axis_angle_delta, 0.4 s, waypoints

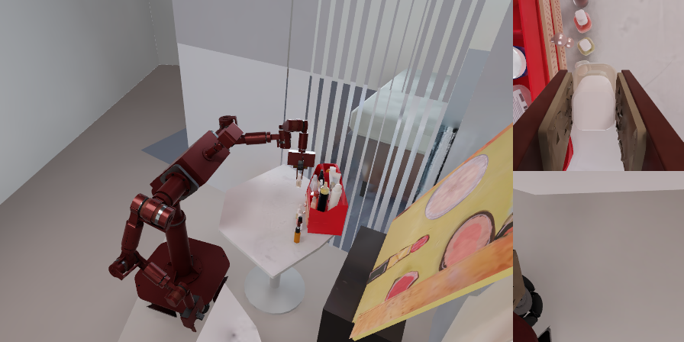R 346 -403 -326, 15 2 -99, 1 -100 -1, 74. L 690 235 268, 4 -25 -97, -98 -18 1, 18. Base. Camera 977 -1239 1321, -28 78 -56, 94 34 0

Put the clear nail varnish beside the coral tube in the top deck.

right position: 0.0 0.0 0.0
left position: 7.1 -2.6 0.9; rotation: -0.02 0.06 1.00 1.7; gripper: 0.0
base: 0.0 0.0 0.0
